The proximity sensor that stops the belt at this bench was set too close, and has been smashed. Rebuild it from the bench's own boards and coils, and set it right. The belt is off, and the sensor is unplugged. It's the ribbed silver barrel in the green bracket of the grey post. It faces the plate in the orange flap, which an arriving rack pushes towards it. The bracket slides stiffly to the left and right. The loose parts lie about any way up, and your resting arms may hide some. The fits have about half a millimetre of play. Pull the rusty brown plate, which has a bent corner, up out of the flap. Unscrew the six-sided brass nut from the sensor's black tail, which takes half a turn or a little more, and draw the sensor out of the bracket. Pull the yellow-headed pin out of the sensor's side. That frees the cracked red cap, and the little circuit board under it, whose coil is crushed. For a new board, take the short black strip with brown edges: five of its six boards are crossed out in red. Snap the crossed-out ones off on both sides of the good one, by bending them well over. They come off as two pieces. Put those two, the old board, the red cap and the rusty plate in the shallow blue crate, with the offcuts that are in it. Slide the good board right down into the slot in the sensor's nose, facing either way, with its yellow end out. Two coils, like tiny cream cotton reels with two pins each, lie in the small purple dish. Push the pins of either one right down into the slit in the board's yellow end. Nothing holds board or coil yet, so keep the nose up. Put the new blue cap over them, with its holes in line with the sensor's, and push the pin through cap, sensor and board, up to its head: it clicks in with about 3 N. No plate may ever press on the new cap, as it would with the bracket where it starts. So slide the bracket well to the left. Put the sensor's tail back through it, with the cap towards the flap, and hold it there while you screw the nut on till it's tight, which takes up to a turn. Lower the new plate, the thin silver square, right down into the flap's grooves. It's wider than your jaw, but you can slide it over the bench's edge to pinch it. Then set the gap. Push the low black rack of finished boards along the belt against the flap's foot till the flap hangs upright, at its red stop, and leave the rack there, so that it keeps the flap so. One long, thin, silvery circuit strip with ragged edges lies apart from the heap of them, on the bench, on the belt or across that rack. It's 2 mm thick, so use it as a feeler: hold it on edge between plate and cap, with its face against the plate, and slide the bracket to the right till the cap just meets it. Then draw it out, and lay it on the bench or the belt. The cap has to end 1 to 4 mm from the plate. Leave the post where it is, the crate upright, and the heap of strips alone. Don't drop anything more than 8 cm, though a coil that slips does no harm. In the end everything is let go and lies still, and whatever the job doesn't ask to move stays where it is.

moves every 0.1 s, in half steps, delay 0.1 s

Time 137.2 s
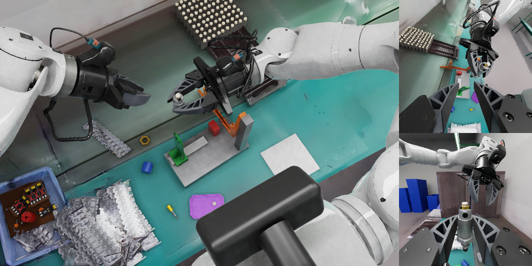C569 R490692340412500453453501588024e603642342 L475692343561578517563466430039e415630256

L488618452495468529500
L488626452497468521500
L492626452500470516500
L494628453503470515500
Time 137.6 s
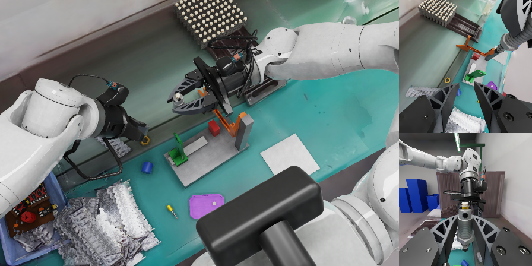C569 R490692340412500453453501588024e603642342 L472716336539587530583480448039e412638248

L495628451500470516500
L495630447498470515500
L493632450500470516500
L498614453498476515500
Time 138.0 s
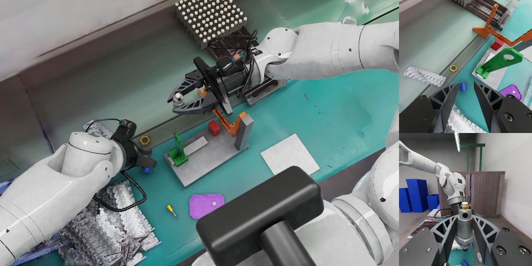C569 R490692340412500453453501588024e603642342 L468741329519589540595494468039e413649244

L503592461497480510500
L502562476499486506500
L502544480499492506500
L500520491e508522493
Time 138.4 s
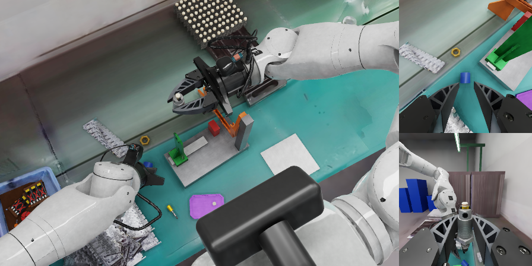C569 R490692340412500453453501588024e603642342 L468755324509590542598500479039e415657244

L503508495e504514493
hold
L496500500
L496500500
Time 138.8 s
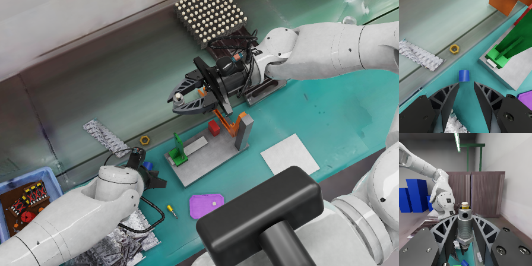C569 R490692340412500453453501588024e603642342 L469756323509591541598500479039e416659243

L496500500
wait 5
L498514508
L497526514
L501528514
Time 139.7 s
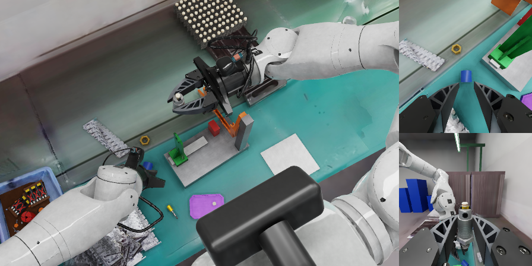C569 R490692340412500453453501588024e603642342 L467758325508590542598501479039e416660244

L504524509
L505520507
L507516504
L507514504
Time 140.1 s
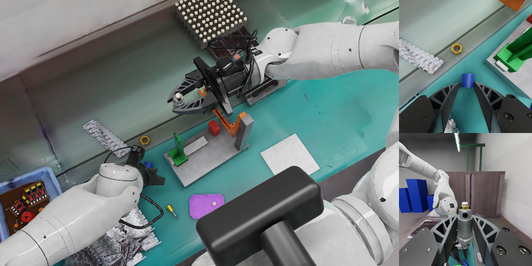C569 R490692340412500453453501588024e603642342 L467762326508591542598501479039e418662246

L505512503
L505512503
L505512503
L505512503
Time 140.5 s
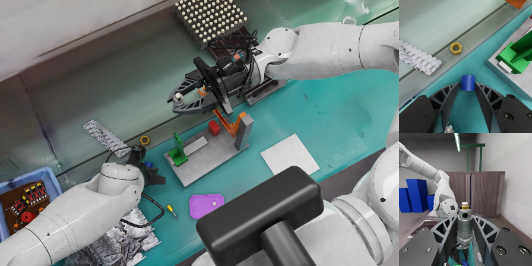C569 R490692340412500453453501588024e603642342 L468764327508591542598500479039e419663247

L504508500499500497470
L504502500499500497470
L503500499500500500483
L501500498500500500485
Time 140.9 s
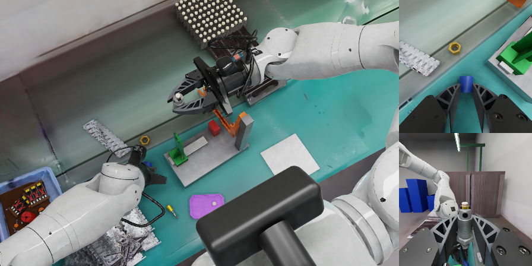C569 R490692340412500453453501588024e603642342 L468765328509590542598500479025e419663248

L503500499500500500485
L503502499500500500485
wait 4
R490500518499514497490 L503482499
R482500533499528497490 L501462498
R482498536500534500490 L498424508505518512490
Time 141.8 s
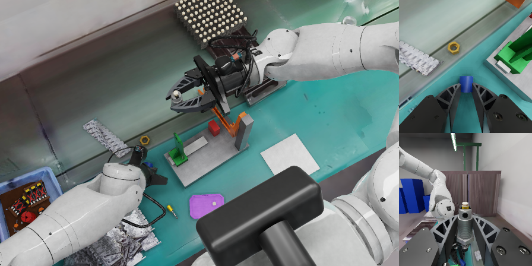C569 R488692344407501463463501593024e604641341 L469762327509591541598500479025e418661248

R483498534500534500490 L497398514511538522490
R482496533500534500490 L500384521517556532490
R482498533499534497490 L497384521519568540490e479434500
R482498533498534499490 L499382522520572543490e482424504
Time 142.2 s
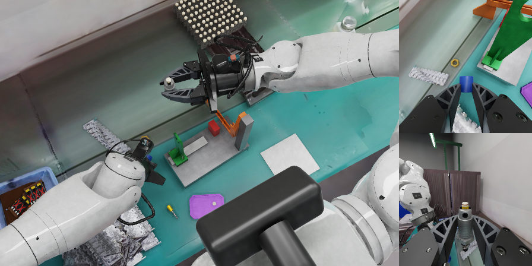C569 R484692352401502488488501599024e607641340 L470742329507589546580523445025e414650247

R482496533500536500490 L499384522521570541490
R482498533500534500490 L497382521520570543490
R481498531498534499490 L495382522522570544490
R478498531498534499490 L495380525523570545490
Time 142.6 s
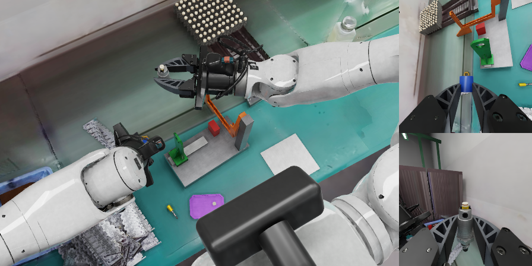C569 R481692361401502516516501599024e607642340 L471720332508584554532549419025e412632248

R478498527500532500490 L495380522522570544490
R485498515500518500490 L496378523521572546490
R493498496 L494378524522570547490
L498384529525568546490e512436458
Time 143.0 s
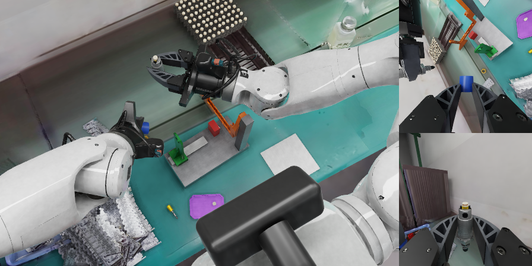C569 R478692365404502529529501596024e604643341 L472698335514579560472561426025e414612244

L500388537527566547490e510458462
L510400553534562546490
L513408567540558547490
L520420568541556550490
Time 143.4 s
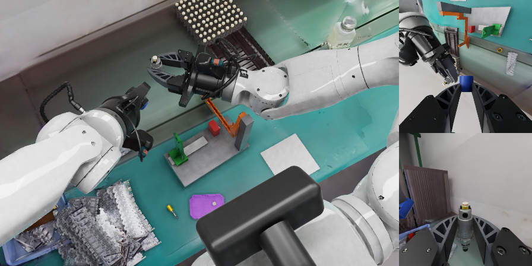C569 R478692364404503529529501596024e604643341 L475679344519570569425555465025e417602241

L521424569542554553490
L522458567543550554490
L522488567545546555490e514502553
L520526550537536545490e508518559
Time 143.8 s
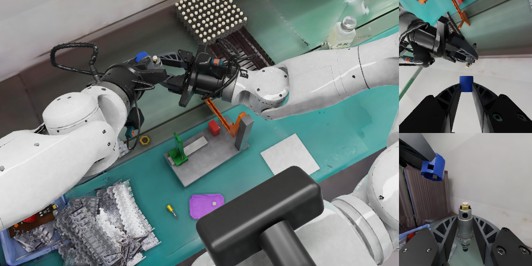C569 R478692364404503529529501596024e604643341 L479668359522553582403523512025e421598248

L519542540529526534490
L512544525519518524490
L509532516511512517490
L502516508505506507490
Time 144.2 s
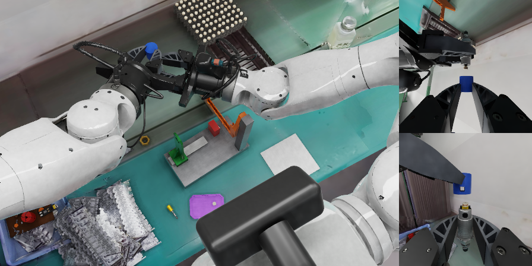C569 R478692364404503529529501596024e604643341 L481675365526543587404501528025e423600257

L501504503
hold
hold
hold
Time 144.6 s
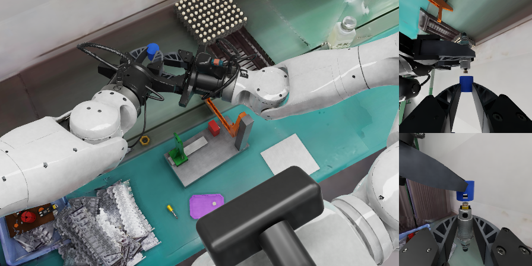C569 R478692364404503529529501596024e604643341 L482676366526543586404500529025e423600258

L500502500
L500508500497498496490
L500514500495498497490
L503508499
L503506499
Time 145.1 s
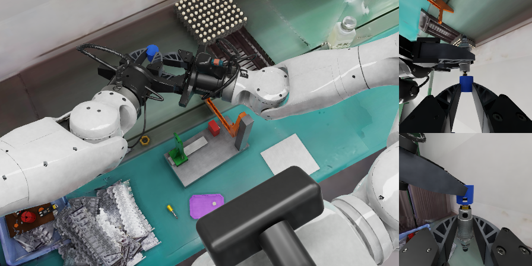C569 R478692364404503529529501596024e604643341 L481677366526544586404502528025e423601259

L503510499
L503512499
L501512498
L500512500
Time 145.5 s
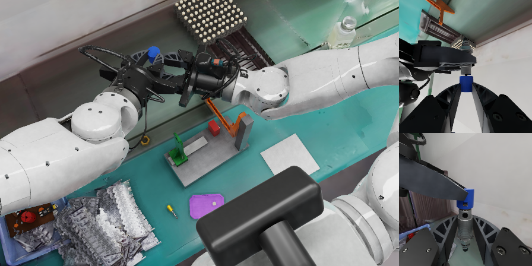C569 R478692364404503529529501596024e604643341 L482679365526544586404503528025e423602260

L500512500
L500514500
L500514500
L498510499
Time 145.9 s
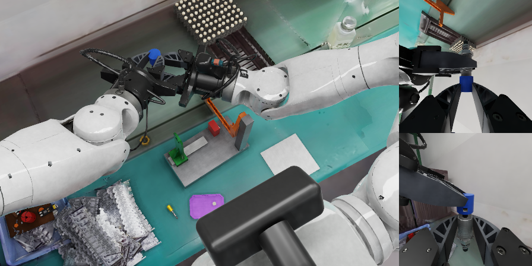C569 R478692364404503529529501596024e604643341 L482681365526544586404503528025e423603261

L498508499
L500508500
L500510500
L498510499
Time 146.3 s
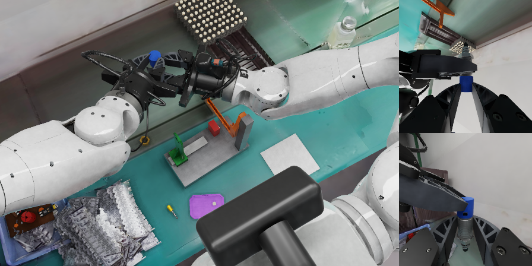C569 R478692364404503529529501596024e604643341 L482682365526544586404503528025e424603261

L498506499
L500504500
L500504500
L498504499
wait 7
L498502499498500499517
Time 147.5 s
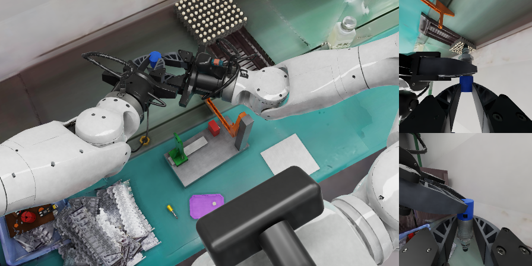C569 R478692364404503529529501596024e604643341 L482683365526544586404502528025e424604262

L498502499500500500517
L499500502501500498513
L503494504
L504492502
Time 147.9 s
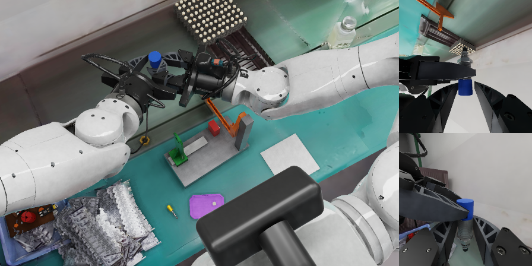C569 R478692364404502529529501596024e604643341 L481684365526545586404503528041e423604261

L504492502
L504492502
L498476483
L492460464
L473466449479492493482
L459480438456482485483
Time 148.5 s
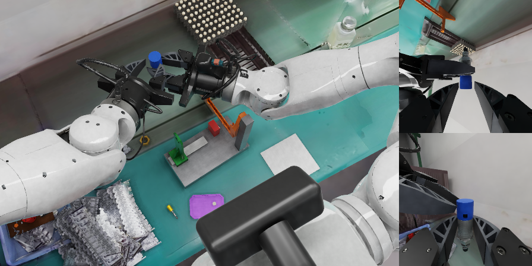C569 R478692364404502529529501596024e604643341 L479683357525552582403507525034e421602255

L469516435453476481490
L487560433456474485500
L505588416457476488500e488524505
L520586406462480490500e486530508
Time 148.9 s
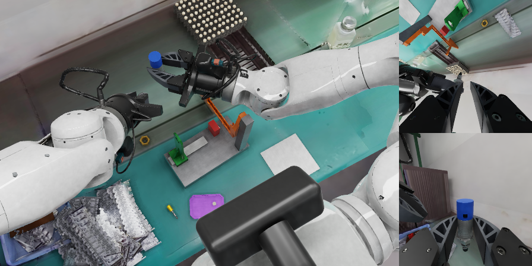C569 R478692364404502529529501596024e604643341 L473694342517575564402522501024e420600249

L527590410464478491500
L527598419465474497500
L529610427464474499500
L530618432464476499500e512566577
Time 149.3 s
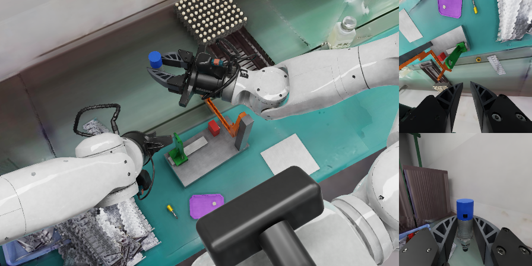C569 R478692364404502529529501596024e604643341 L477715325509589545405522476024e420608257

L526620437463474500500e513582576
L529620436464472499500
L530620437464472499500
L528620438464474499500
